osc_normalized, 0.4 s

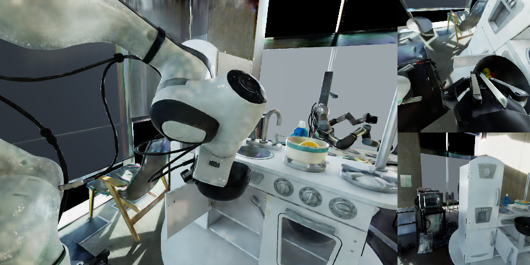R 341 -135 441, 44 46 -77, 86 -46 21, 10. Camera -84 -362 699, 85 46 -24, 48 -87 3

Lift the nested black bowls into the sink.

[0.212, -0.048, 0.392, 0.000, 0.000, 0.000, 0.99]
